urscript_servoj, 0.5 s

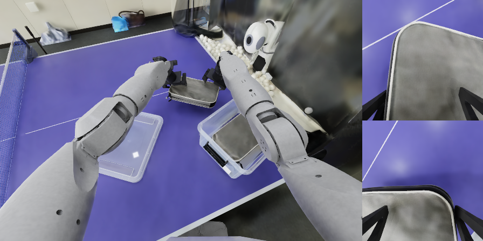R joints -52 -2 22 33 -85 -46 -56, 837 -127 147, 27 8 -96, -47 -86 -20, 90. L joints 59 13 -59 -33 75 54 0, 838 72 147, 30 -39 -87, -18 -92 34, 90. Torso joints -219. Base. Head 0 56. Camera 159 59 812, 55 0 -84, 0 -100 0
servoj([-0.9140, -0.0414, 0.3823, 0.5738, -1.4807, -0.7968, -0.9749]) # right
rq_move(0) # right
servoj([1.0359, 0.2191, -1.0325, -0.5752, 1.3107, 0.9494, 0.0019]) # left
rq_move(0) # left
set_torso([-0.219])
set_base([0.000, 0.000, 0.0000])
set_head([0.0000, 0.9854])

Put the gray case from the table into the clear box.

servoj([-0.9984, -0.1234, 0.5687, 0.6830, -1.6963, -0.9368, -1.0165]) # right
rq_move(2) # right
servoj([1.1011, 0.3699, -1.1230, -0.8951, 2.0147, 0.9235, -0.6737]) # left
rq_move(2) # left
set_base([0.000, 0.000, 0.0003])
